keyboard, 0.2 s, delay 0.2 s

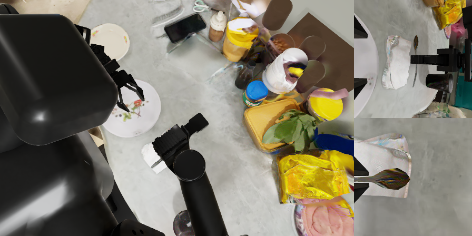R -18 921 156, -1 100 2, 62 2 -78, 10. L -148 892 318, 56 46 -69, -78 0 -63, 57. Camera 978, 0 96 29, 100 0 0

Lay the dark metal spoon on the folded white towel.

R> a5 f5 w4 e2 x10 L> x1
